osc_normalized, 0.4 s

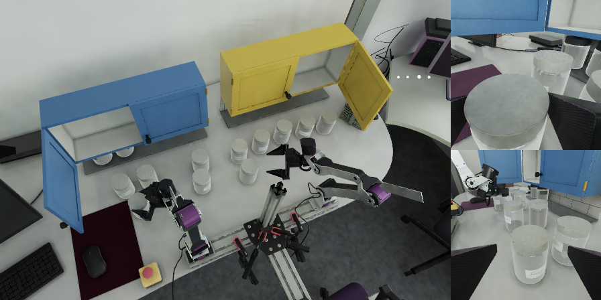R 220 -118 147, 45 83 -34, 88 -47 1, 87. L 283 470 99, 49 81 -33, 86 -52 -1, 76. Camera -294 315 1273, 49 -21 -85, -38 -92 1

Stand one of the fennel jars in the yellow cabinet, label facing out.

[-0.005, 0.011, -0.003, -0.002, -0.001, 0.049, -1.00, 0.004, 0.001, 0.001, -0.006, 0.004, 0.001, 0.21]
